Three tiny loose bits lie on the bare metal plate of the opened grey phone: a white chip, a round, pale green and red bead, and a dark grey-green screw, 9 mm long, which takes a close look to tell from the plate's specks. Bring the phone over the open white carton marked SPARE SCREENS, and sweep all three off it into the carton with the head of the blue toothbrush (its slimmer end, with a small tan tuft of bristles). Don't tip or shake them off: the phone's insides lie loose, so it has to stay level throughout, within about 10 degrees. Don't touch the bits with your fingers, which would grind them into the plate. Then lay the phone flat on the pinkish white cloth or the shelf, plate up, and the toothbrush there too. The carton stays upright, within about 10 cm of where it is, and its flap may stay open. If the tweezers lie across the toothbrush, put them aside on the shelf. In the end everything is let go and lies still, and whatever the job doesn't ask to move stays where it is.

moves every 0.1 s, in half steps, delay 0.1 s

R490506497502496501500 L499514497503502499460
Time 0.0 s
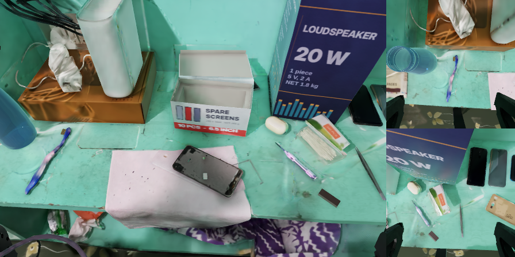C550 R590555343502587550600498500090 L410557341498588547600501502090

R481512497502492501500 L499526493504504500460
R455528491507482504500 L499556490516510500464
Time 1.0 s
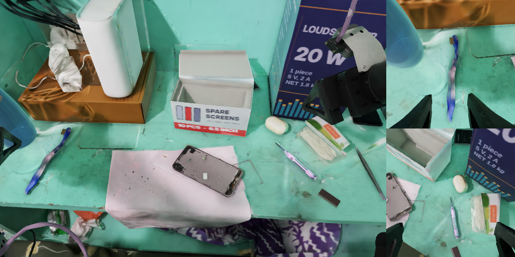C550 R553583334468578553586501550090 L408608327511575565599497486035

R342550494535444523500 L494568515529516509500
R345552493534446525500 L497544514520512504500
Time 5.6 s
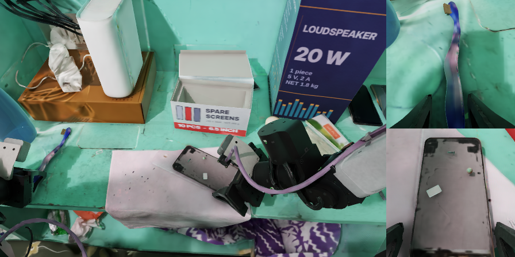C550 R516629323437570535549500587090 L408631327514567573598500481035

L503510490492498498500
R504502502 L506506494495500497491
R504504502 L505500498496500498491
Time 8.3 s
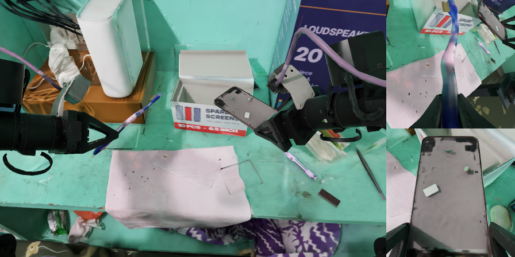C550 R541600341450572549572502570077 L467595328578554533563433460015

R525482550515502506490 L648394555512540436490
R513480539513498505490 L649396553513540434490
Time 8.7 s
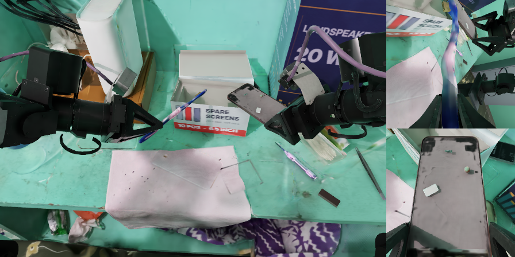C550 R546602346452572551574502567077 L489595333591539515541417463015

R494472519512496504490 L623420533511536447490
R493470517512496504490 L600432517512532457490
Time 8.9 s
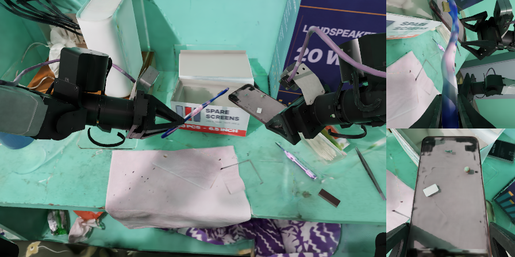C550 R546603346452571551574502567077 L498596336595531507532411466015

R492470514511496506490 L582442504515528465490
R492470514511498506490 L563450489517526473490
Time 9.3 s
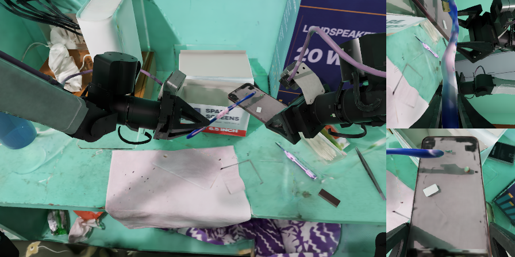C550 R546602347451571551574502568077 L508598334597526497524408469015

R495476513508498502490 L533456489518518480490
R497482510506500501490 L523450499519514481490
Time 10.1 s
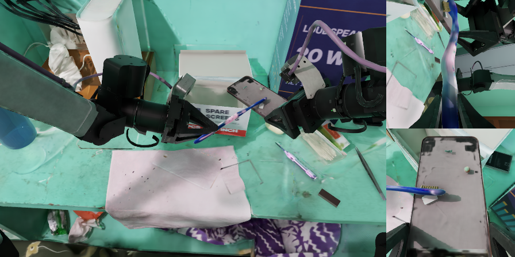C550 R545599349450568554573500568077 L511597332597523492519408467015

L510466503516506488490
R502506496 L505478503512504491490
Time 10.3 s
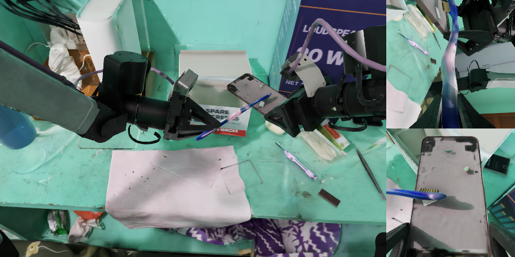C550 R545598349450568554573500568077 L512594332597520490515408464015

R502506496 L503486504507500495490
R502506496 L501492503506500497490
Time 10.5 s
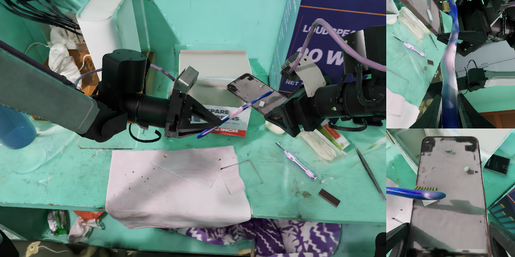C550 R545598349450568554573500568077 L512593332598518490513409461015

R502506496
R502506496
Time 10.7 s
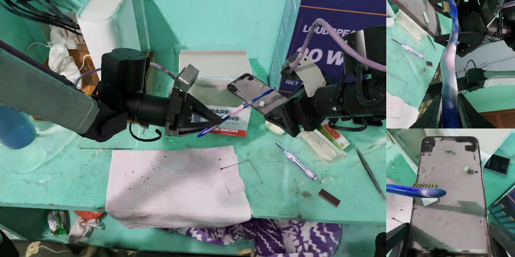C550 R545598349450568554573500568077 L512593332598518490512409460015

R502506496
R502506496
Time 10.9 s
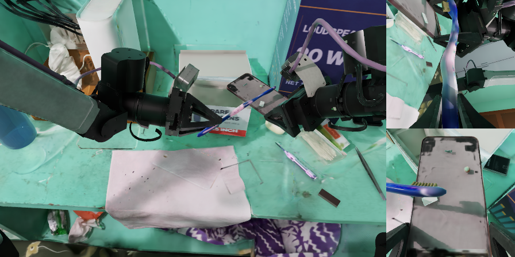C550 R545598349450568554573500568077 L512593333598518490512409459015

R504506497
R504506497
R502506496
R500506496
R502504496
R501504498
R501504498
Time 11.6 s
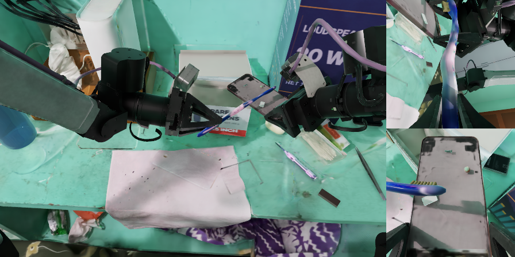C550 R545599349450568554574500568077 L512593333598518490512409459015

hold
hold
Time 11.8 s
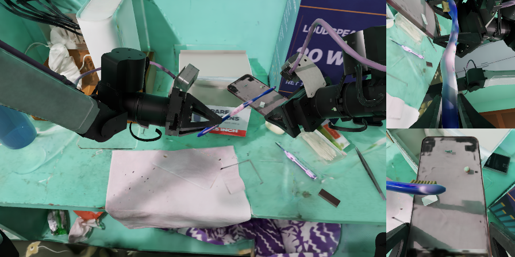C550 R545599349450568554574500568077 L512593333598518490512409459015

L503508495496500503490
L507512490
L509522487493504505490
L511534483492504507490
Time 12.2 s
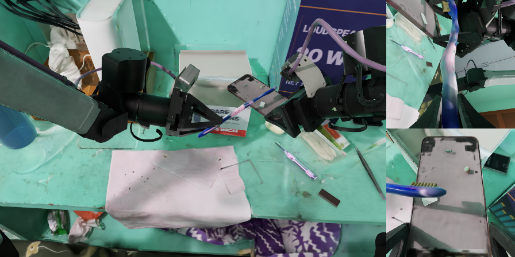C550 R545599349450568554574500568077 L513593332598518489512409459015

L506538489490504506490
L503534495490502506490
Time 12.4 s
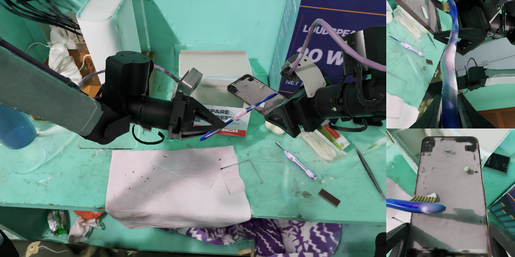C550 R545599349450568554574500568077 L514596331597519488513409461015

L499526497493500505490
L499518497494500503490
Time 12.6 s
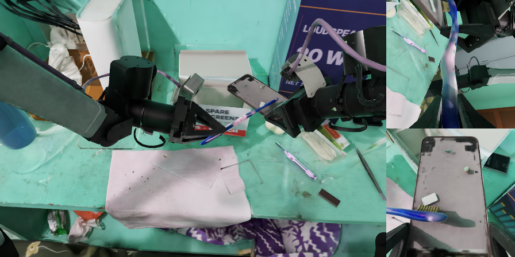C550 R545599349450568554574500568077 L514598330597520487514408463015

L499514497
L499514497
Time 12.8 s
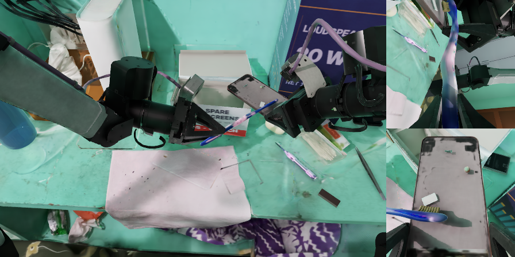C550 R545599349450568554574500568077 L514598330597520487515408463015

L499510497
L499510497
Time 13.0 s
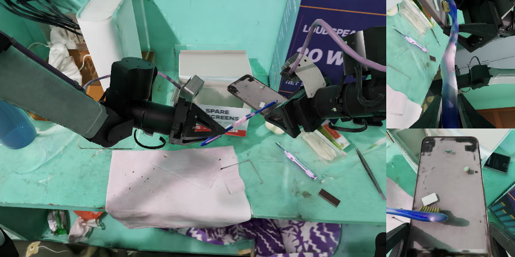C550 R545599348450568554574500568077 L514598330597521487515408463015

L499508497
L499508497
L499508497
L499506497
L499506497
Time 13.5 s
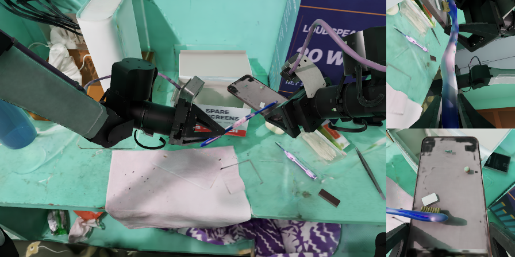C550 R545599348450568554574500568077 L514599330597521487515408464015

hold
hold
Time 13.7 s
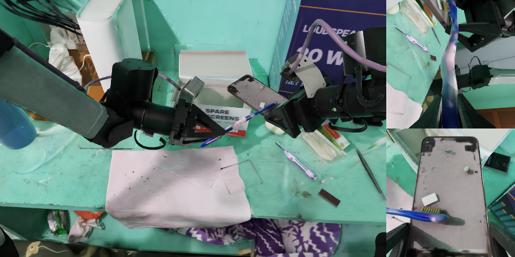C550 R545599348451568554574500568077 L514599330597521487515408464015

hold
hold
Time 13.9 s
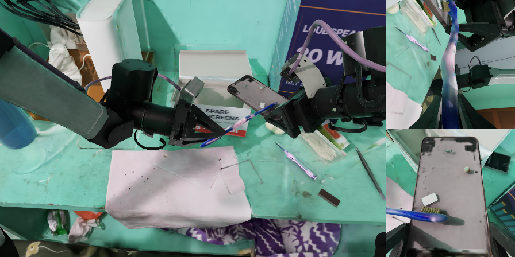C550 R545599348451568554574500568077 L514599330597521487515408465015

L500504500
L500508500
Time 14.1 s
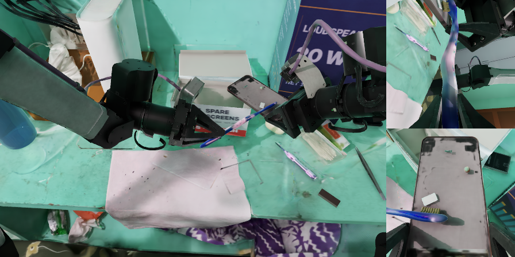C550 R545599348451568554574500568077 L514599330597521487515408464015

L498506504
R502498501 L493506508499498502490
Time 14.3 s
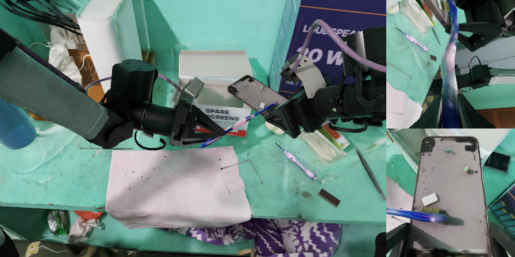C550 R545599348451568554574500567077 L514599330597521487515408464015

R504498502 L487504516498496504490
R504498502 L484504521498494504490
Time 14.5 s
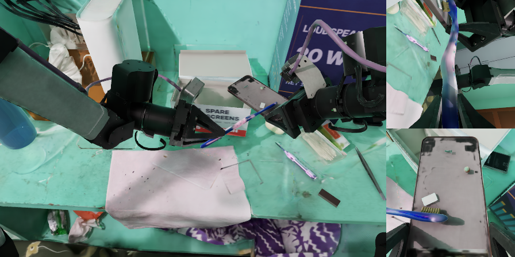C550 R545599348451569554574500567077 L514599330597521487515408464015

R504498502501500503490 L477504531498490504490
R504498505 L474502536498488504490
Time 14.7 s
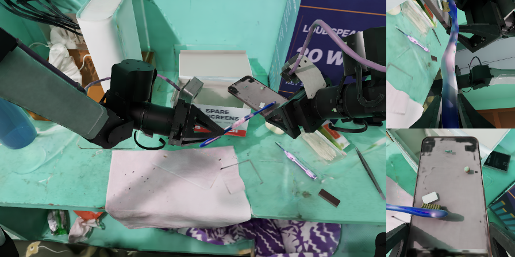C550 R546599348451569554574500567077 L513599332597521489515408464015

R503498504 L474502536497488501490
R501496503501500503490 L475502534497488501490
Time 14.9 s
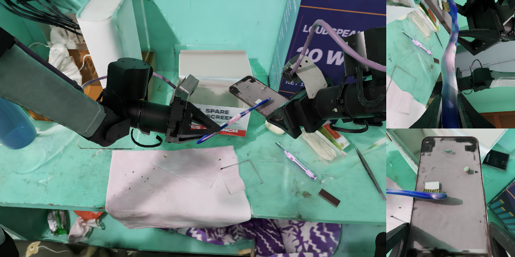C550 R546599348452569554575500567077 L511600334597521491517408465015

R499496502 L475500534497488501490
R501496503 L473500533499490502490
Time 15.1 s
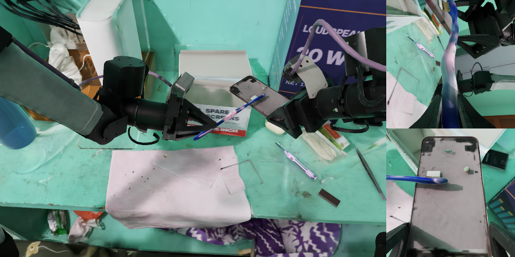C550 R546599348452569554575500567077 L509599337598521494517408466015

R499496502 L473500533499490502490
R499496502 L474500531499490502490
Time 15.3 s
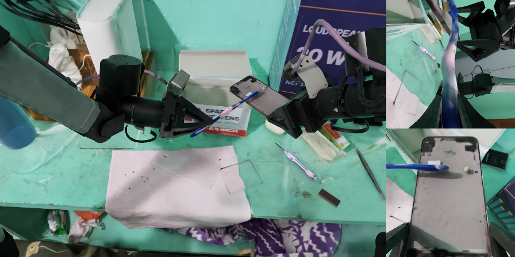C550 R547599349452569554575500566077 L507599339598521496518408466015

R496496503 L474500531499490502490
R496496503 L474500531499488502490
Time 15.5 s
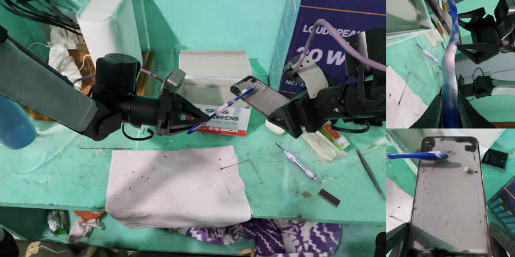C550 R547599348452569554575501566077 L506600341598521499519408467015

R498496504 L471500532499488502490
R498496504 L471500532499488502490
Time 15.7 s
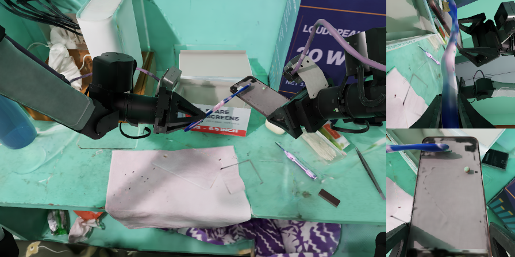C550 R547599348451569554575501567077 L504599343598521501520408467015

R498496504 L473498529499490502490
R498496504 L478496524499492502490
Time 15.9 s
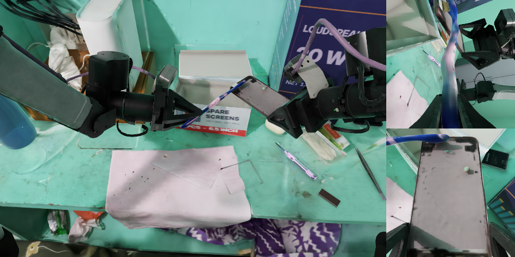C550 R546599348451569554575501567077 L502599345598521504521408467015

R498496504 L484486517502494501490
R498496504 L489478512503496499490
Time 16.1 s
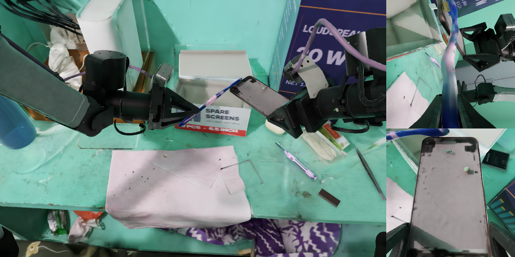C550 R546599348451568554574501567077 L501600346598521505521408468015

L493466510508496498490
L493456508510498494490
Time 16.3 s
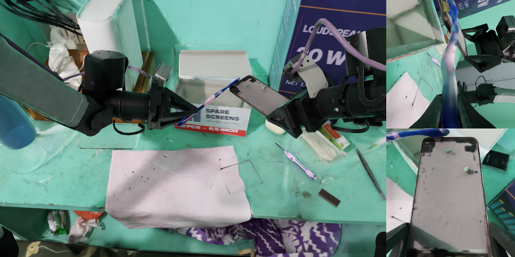C550 R546599349450568554574501567077 L501600346598521506522408468015

R497498501 L494454506512498495490
R493500496501498498490 L494458506509498496490
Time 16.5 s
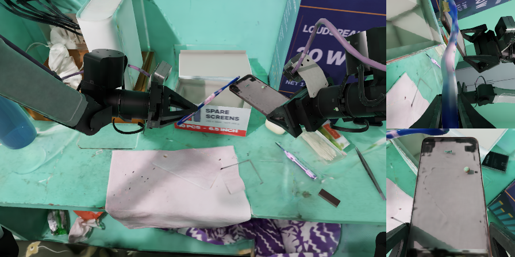C550 R546599349450568554574501567077 L501598346598520506521408467015

R486500492501494498490 L497466501509500496490
R481500490501492498490 L501474498506502497490
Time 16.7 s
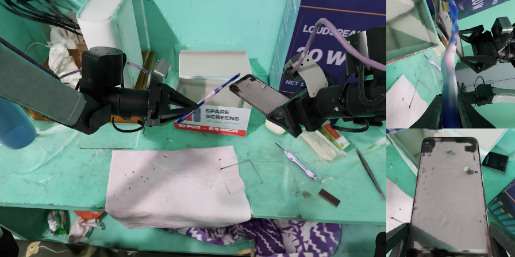C550 R546599349450568554574501567077 L501597346598520506521408466015

R479500489499492497490 L512480486505506498490
R482500490498494499490 L523484474504510497490
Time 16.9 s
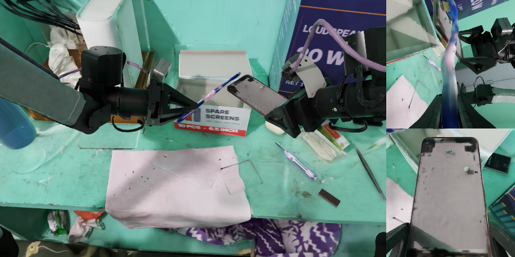C550 R544599348449568553573501569077 L501597346598520506521408466015

R491502495 L530488466503512499490
R496502495 L531490464503512499490
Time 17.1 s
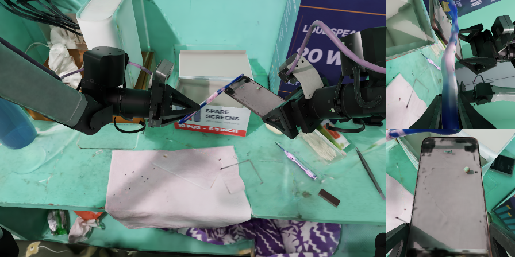C550 R543599348448568553572501569077 L503597343598520503520408465015

R497500496 L520498476500508500490
R497500496 L511504488499504502490
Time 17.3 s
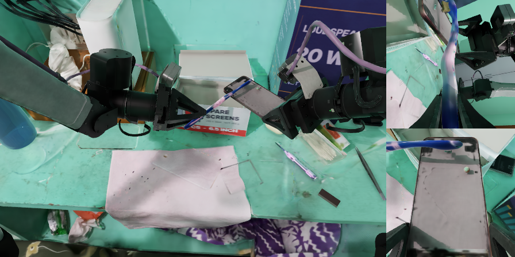C550 R543599348448568552572501569077 L506597340598520499518408465015

R497500496 L504508497
R497500496 L500514500496500503490
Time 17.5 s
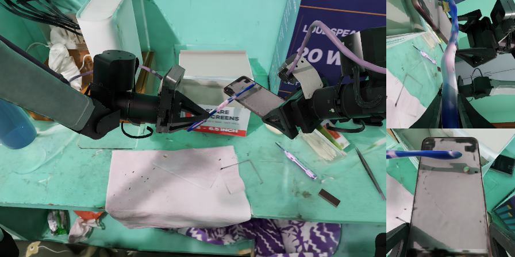C550 R543599348448568552572501569077 L507597340598520498518408465015

R497500496 L498514504
L498510504
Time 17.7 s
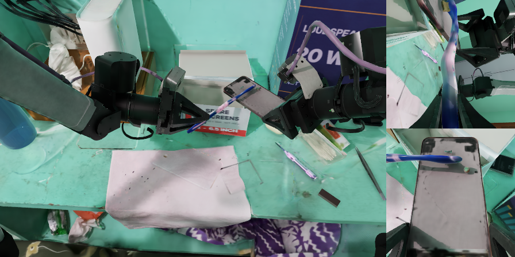C550 R543599348448568552572501570077 L507599340598521498519408466015

L499506502
hold
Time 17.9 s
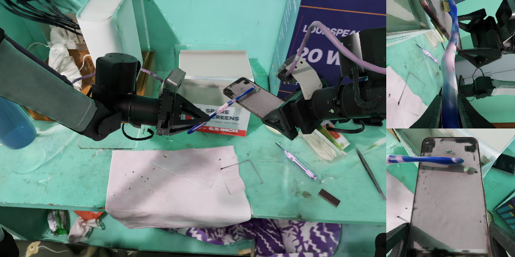C550 R543599347448568551572501570077 L507599340598521498519408466015

hold
R499496502
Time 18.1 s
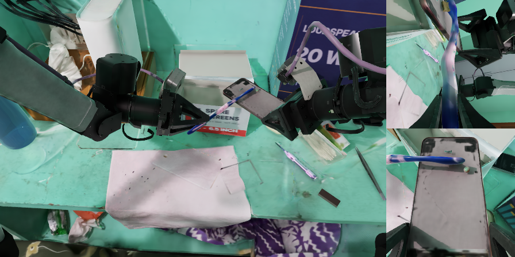C550 R543599347448569551571502570077 L507599340598521498519408466015

R501496503
R501496503
R501496503
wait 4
R503498504 L496502503
R506498506503502499490 L494502506497498501490
R506498506 L488502514497496501490
R506498506 L481502522497494501490
R504498505 L476502528497492501490
